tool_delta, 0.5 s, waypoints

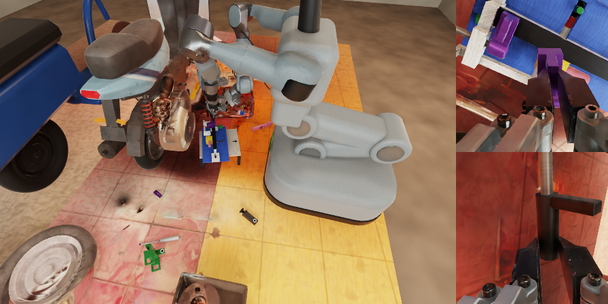R -126 953 1147, -76 65 -2, -64 -76 -5, 15. L -85 867 975, -1 100 0, 53 0 -85, 7. Camera 1126, 0 76 65, 100 0 0

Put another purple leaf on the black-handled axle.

R500500500499500500485 L510479517500501551493
